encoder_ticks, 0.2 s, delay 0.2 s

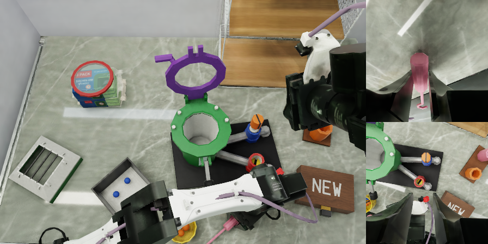R joints 19 80 102 -68 -1 0, 299 -197 330, 65 24 -72, 34 -94 0, 30. L joints -72 141 122 -72 1 -23, 127 -114 18, -2 3 -100, -75 -66 0, 20. Camera 6 -4 869, 43 5 -90, 5 -100 -3
2265,2955,3204,1269,2042,2046,30,1224,3657,3434,1226,2058,1791,20

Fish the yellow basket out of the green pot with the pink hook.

2265,2955,3205,1269,2042,2046,30,1227,3656,3428,1245,2060,1795,0
